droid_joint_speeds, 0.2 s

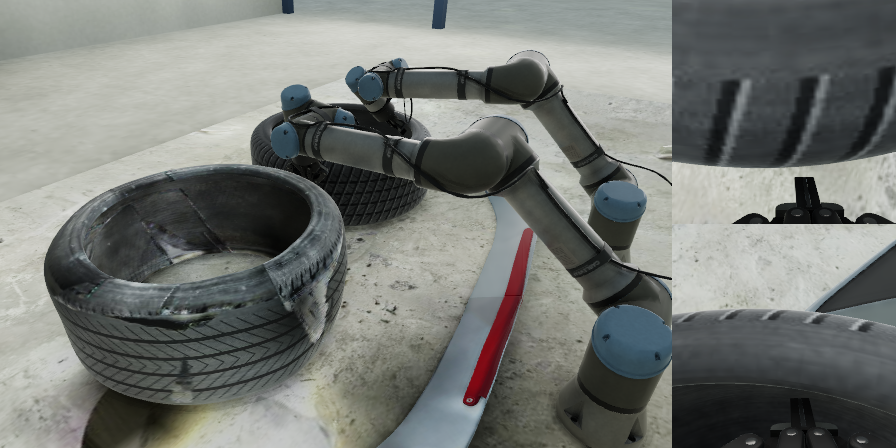R joints -90 -135 -51 -110 53 134, 685 -567 194, -37 -61 -70, -82 57 -6, 0. L joints -100 -142 -41 -81 73 73, 800 -81 164, 3 -32 -95, -100 -10 0, 0. Camera 201 1022 788, 37 -78 -51, -90 -43 0

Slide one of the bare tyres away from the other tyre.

[0.00, -0.02, 0.04, -0.07, 0.01, 0.02, 1.00, 0.00, -0.02, 0.04, -0.02, 0.00, 0.00, 1.00]
